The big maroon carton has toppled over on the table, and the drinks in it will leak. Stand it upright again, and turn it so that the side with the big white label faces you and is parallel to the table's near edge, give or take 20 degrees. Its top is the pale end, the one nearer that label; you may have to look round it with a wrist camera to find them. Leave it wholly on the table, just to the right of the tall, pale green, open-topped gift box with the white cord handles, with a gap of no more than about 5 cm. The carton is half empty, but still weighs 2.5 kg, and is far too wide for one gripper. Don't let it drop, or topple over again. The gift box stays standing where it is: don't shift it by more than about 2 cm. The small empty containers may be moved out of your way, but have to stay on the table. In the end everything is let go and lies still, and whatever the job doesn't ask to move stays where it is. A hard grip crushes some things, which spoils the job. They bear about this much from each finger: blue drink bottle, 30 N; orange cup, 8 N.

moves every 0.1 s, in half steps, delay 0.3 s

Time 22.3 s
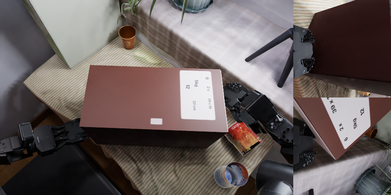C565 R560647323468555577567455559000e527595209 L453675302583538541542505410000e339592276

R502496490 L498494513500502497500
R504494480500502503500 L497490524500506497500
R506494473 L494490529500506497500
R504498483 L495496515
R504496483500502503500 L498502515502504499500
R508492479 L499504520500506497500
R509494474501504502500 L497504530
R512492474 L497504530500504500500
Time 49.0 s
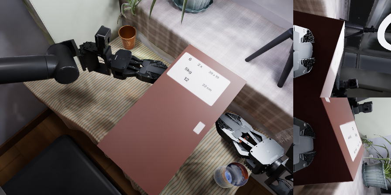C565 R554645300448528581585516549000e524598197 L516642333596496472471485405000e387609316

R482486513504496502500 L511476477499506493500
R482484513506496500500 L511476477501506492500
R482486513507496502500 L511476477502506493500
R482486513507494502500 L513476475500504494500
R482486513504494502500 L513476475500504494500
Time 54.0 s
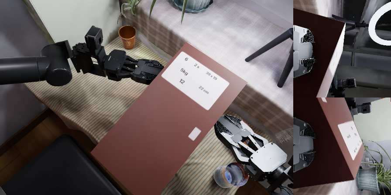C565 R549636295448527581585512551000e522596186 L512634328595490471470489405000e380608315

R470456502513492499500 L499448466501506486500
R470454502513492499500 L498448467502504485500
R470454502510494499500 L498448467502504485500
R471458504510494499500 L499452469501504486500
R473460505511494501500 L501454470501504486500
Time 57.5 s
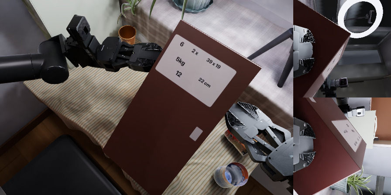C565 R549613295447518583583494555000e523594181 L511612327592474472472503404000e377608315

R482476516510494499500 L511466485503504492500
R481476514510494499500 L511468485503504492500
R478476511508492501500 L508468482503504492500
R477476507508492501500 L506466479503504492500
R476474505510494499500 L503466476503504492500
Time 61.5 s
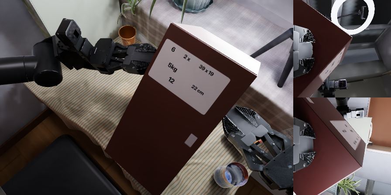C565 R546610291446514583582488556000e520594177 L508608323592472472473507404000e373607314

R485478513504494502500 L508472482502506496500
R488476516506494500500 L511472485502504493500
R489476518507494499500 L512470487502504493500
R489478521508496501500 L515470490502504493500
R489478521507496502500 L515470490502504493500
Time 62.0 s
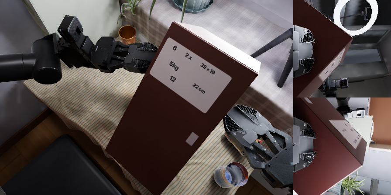C565 R547609291446516582582489556000e521593178 L508608324592474472473506404000e373607315

R489478521507494502500 L515470490502504493500
R489478521508494501500 L515470490501506492500
R489480521508494501500 L516470491501506492500
R489480521506494500500 L516468491502504493500
R489478521506494500500 L516468491502504493500
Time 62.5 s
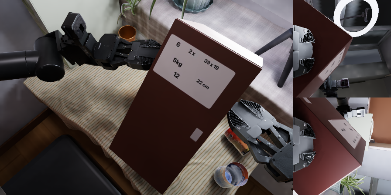C565 R549609294446515583582488556000e523593181 L511607326592474472473506404000e375607316

R487478522508494501500 L516468491501504492500
R487480522508494501500 L516470491501504492500
R487480522508494501500 L515470490502504493500
R483480515508494501500 L511470485503504492500
R480480510507494499500 L507470481503504492500
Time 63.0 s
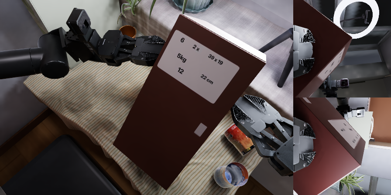C565 R552608297446515583582488556000e524594184 L513607329593474473473506404000e377607316

R473484502507494499500 L500474473503504492500
R469486495509494498500 L494478468503504492500
R464488489510492499500 L488480462503504492500
R461492486510492499500 L487484461505504493500
R465494491507494499500 L492486467503504495500
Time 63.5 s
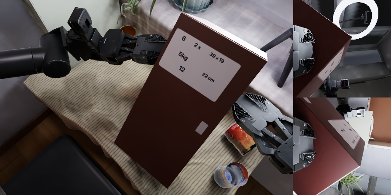C565 R551608297446514583582485556000e524594184 L513607329592473473474508404000e378607316

R464496489504494499500 L489490467503504495500
R461498483504494499500 L485492462505504496500
R465498488504494499500 L489494467503504497500
R465500491504494499500 L489494467503504497500
R464500486504494499500 L487496467506502498500
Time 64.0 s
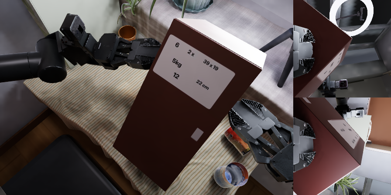C565 R548607292446512583581481556000e521595180 L509606324592471472475512404000e374608314

R467502489503494500500 L491496471
R468502491503494500500 L491496471
R465502488503494500500 L489498470
R467504489503494500500 L489498470
R468504491502494499500 L491498471503504497500
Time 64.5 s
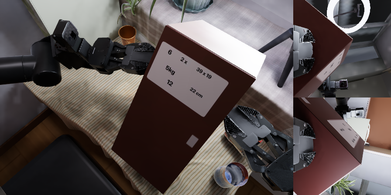C565 R545607289445510583580478555000e518595177 L506605321591471472475514404000e371607313

R468506491502494499500 L491500471
R470506489 L492500473504502499500
R472506493 L495500476
R471506494 L495502476
R471506494502494499500 L493502477
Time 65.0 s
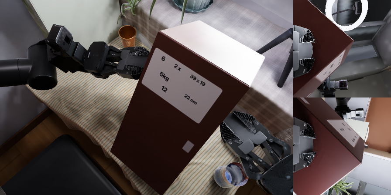C565 R542606286445509583580476555000e516594174 L503605317591470472476516404000e369607312

R471508494502494499500 L493502477
R471508494 L495502476
R472508495 L496502477503504500500
R473508497 L496502480
R473508497501494502500 L496504480
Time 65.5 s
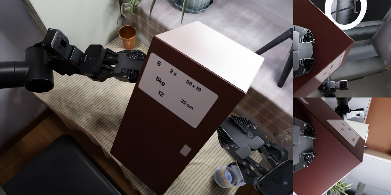C565 R541606284445509583579474555000e515594172 L502605315591470472476516404000e367607311

R472508495 L494504478503502500500
R473510494 L496504477
R473510494500496500500 L494504478
R471510494 L494504478503504500500
R473510497 L496504480
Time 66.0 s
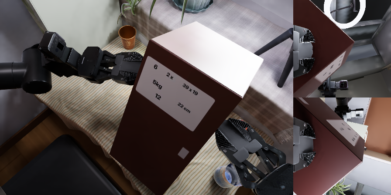C565 R539606282445508583579473555000e514594170 L500605314591470472476518404000e366606310

R473510497500494500500 L497504481
R472510495500494500500 L496506480
R475510496 L497506481
R477510499 L500504484
R477510501 L501504486
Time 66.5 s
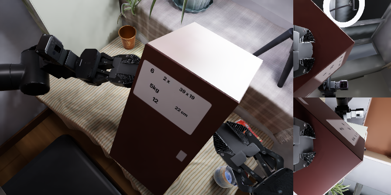C565 R538606281445507583579472555000e512594169 L499605312591470471476519405000e365606309

R477510501 L501504486
R477510501 L501504486
R477510501 L501504486
R479510503 L501504486
R479510503 L501504486
R477510501 L501504486
R477510501 L501504486
R479510503 L501504486
R479510503 L501504486
R479510503 L501504486
R479510503 L501504486
R480504499495496504500 L500502482498504501500
R482498497491496508500 L501498477496504501500
R475500490495496504500 L495498470
R468500485 L488500465500504500500
R466500482504494499500 L483500462504502499500
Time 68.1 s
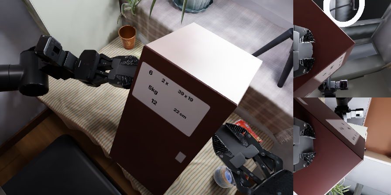C565 R538607280445509583580476556000e512594168 L499605311591470472476517404000e363606309

R466500482506494498500 L483500462
R466502482506496498500 L483502462504504499500
R466502482506496498500 L482502465504504499500
R466502482504496499500 L482502465504502499500
R466502482504494499500 L484504466
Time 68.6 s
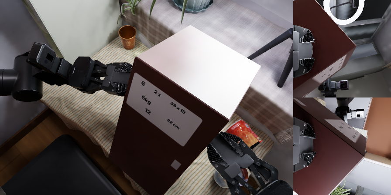C565 R534608275444509583579473556000e509593164 L495606306591470472477519405000e360605306

R466504482504494499500 L484504466503502497500
R467504484506496498500 L484504466506502498500
R469504482506496498500 L484504466
R469504482504496499500 L484506466503502497500
R469506482504496499500 L484506466
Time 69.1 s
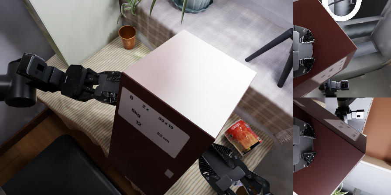C565 R529609269444507583577469555000e504593160 L490607301591470472478522405000e357604304

R469506482504496499500 L485506468504502499500
R470506484504496499500 L485506468
R470506484505496496500 L484508466504502499500
R470508484505496496500 L484508466
R470508484 L487508467503502497500
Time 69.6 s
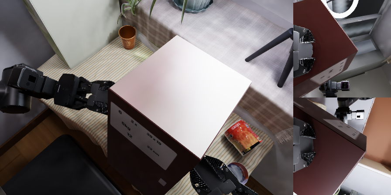C565 R525611264443506582576466555000e499593158 L486609296591470471478525406000e354603301

R473508484504498499500 L487508467504500499500
R473508484504496499500 L486508469
R473508487504496499500 L486508469503502497500
R475508490 L489508472
R477508489504498499500 L491508471504502499500
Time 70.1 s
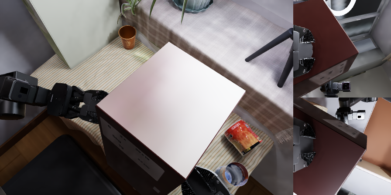C565 R521613259443505582575462554000e495593156 L482611291591470472480527406000e352603297

R477508489 L491508471
R477508489504498499500 L491508471
R477510489 L492508473503502497500
R478508490504496499500 L492508473
R479508492 L493508474
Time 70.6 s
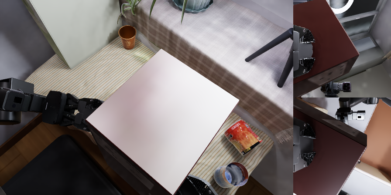C565 R517615255443504582574459553000e491594156 L479614287591469472481530406000e351602294

R481508493 L494506478503502500500
R482508495503498500500 L494506478
R482508495e503494495 L494506478
R483508496e506492492 L496506480502500499500
R486506496 L497506484
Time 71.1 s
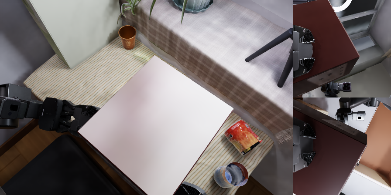C565 R515618252443503582573457553000e489594155 L476616284591469471481532407000e350602292

R490506498 L498506489
R496504498 L498504494
R500504497 L497504500
R508502493 L491504505
R513502491e526488496 L488504511
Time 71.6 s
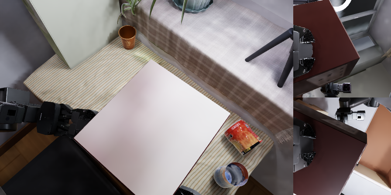C565 R514618251442502582573457553000e490593155 L475617283591468472482532407000e350602291

R515500492e526486496 L488502511
R510502494 L491500508
R506512498496502501500 L487504503500500503500
R506524500491504502500 L479510497500500506500
R507526502488506505500 L479510494498498507500
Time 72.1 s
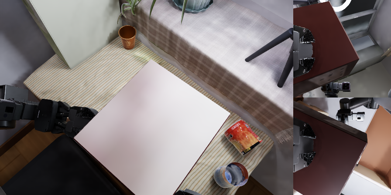C565 R517619249442503581573457554000e493592154 L472617284591469471481532407000e348601292

R508526501487506503500e505488490 L480510496497498505500
R507526499487504503500e508488491 L479510494497498505500
R506528500486504505500 L478512496497496505500
R504530502486506505500 L476512494498496507500
R503522500490504504500 L482510495
